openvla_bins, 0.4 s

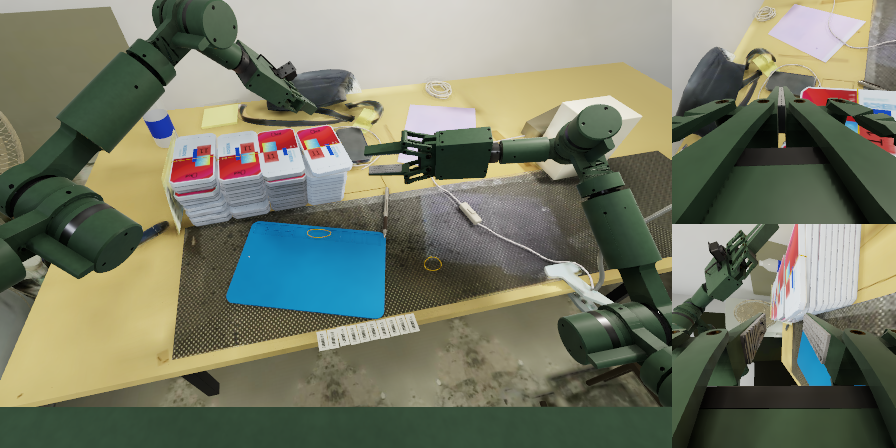R 76 -128 650, -96 1 27, 23 56 80, 47. L -62 -274 756, 49 6 87, 51 79 -34, 0. Base. Head 0 50. Camera 580, 0 -64 -77

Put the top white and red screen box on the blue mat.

130 145 134 120 109 144 142 128 134 139 128 128 128 0 128 128 128 128 129
